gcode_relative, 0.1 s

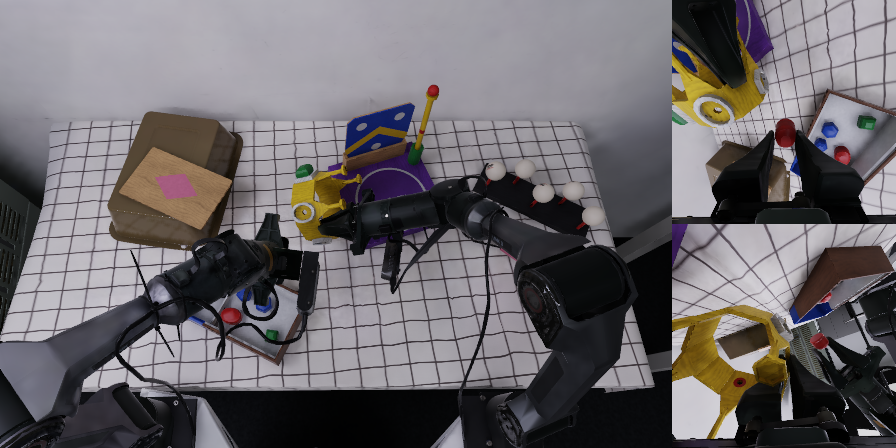R 313 4 141, 3 90 -44, -93 19 33, 5. L 254 87 144, 36 -15 -92, -92 14 -38, 25. Camera 0 3 850, 41 -2 -91, -1 -100 1

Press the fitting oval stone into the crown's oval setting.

T1 G91 G1 X0.0 Y0.0 Z0.0 A0.0 B0.0 C0.0 S0.0
T2 G91 G1 X8.9 Y-2.2 Z8.6 A-2.5 B-1.1 C2.6 S10.1
